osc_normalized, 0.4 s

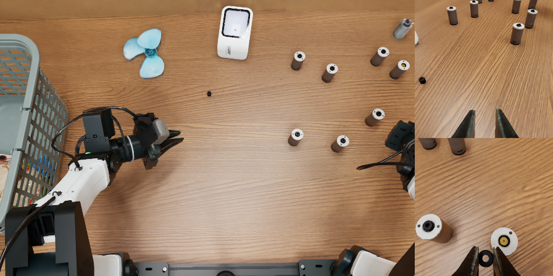R 322 -429 103, 62 -34 -70, -49 -87 -1, 11. L 311 124 126, 34 -87 -37, -93 -37 2, 13. Camera 33 29 902, 33 3 -94, -1 -100 -4

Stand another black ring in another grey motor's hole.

[-0.003, -0.049, -0.106, -0.003, -0.003, -0.030, 1.00, 0.000, 0.000, 0.000, 0.000, 0.000, 0.000, 0.73]
